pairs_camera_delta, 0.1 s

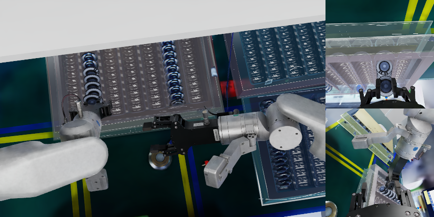R -17 60 835, -97 12 22, -23 -79 -56, 53. L -162 -6 930, -8 -29 95, -99 17 -4, 22. Camera 1021, 0 -22 -98

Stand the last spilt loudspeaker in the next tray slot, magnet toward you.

R: position x=+0 y=+0 z=+0 grip=-1 | L: position x=-1 y=+1 z=+6 rotation rx=+2.5 ry=-0.4 rz=+0.0 grip=-11
